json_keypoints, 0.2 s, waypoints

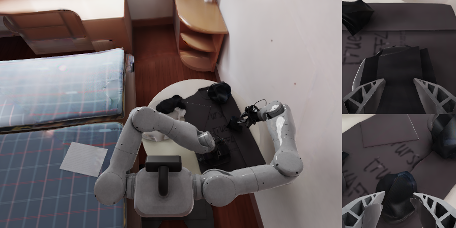R 423 -456 141, 25 44 -86, 87 -49 0, 43. L 243 -294 117, 14 -48 -86, -96 -28 0, 43. Camera -84 -33 1200, 46 1 -89, 1 -100 -1
{"right": {"points": [393.0, -508.7, 244.5, 395.6, -441.0, 140.6, 450.3, -471.8, 140.8]}, "left": {"points": [226.1, -235.9, 220.7, 212.6, -302.8, 117.1, 272.8, -285.5, 117.0]}}

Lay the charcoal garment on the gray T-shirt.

{"right": {"points": [392.9, -508.8, 244.4, 395.2, -440.7, 140.5, 450.7, -472.1, 140.8]}, "left": {"points": [225.3, -234.2, 224.9, 211.6, -300.9, 121.2, 272.3, -283.5, 121.2]}}
